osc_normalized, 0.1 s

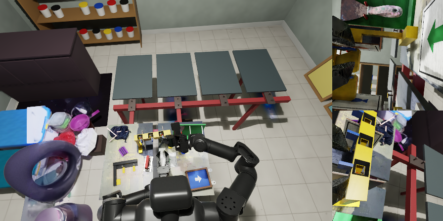R 453 23 246, 45 49 -74, 35 -86 -36, 48. L 379 36 143, 99 4 -14, -5 100 -7, 31. Camera 66 -2 1351, 48 0 -88, -4 -100 -2

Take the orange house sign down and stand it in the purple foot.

[0.000, 0.000, 0.000, 0.000, 0.000, 0.000, -0.04, 0.055, -0.040, 0.000, 0.005, -0.014, 0.005, 0.36]
